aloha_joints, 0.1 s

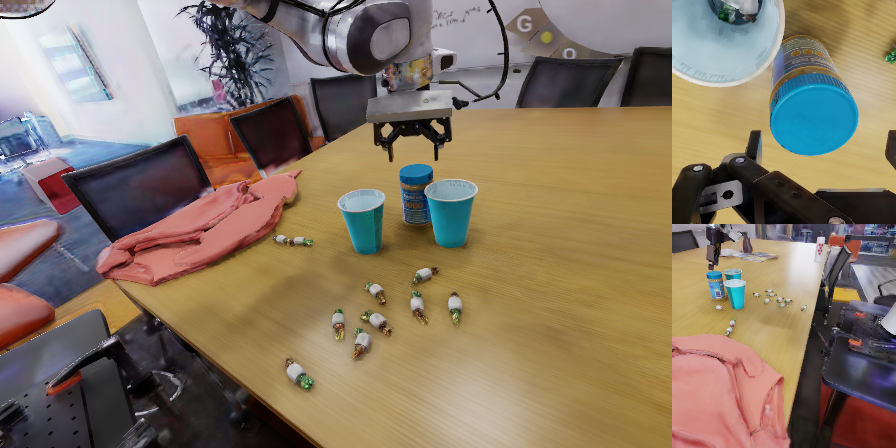R joints -4 56 1 -64 10 132 -40, 820 -16 156, 21 13 -97, -50 87 1, 88. Camera 281 -424 415, 52 69 -50, 73 -66 -17
[-0.069, 0.980, 0.022, -1.123, 0.168, 2.299, -0.699, 1.00]

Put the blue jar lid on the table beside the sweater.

[-0.068, 1.027, 0.023, -1.090, 0.169, 2.328, -0.701, 1.00]
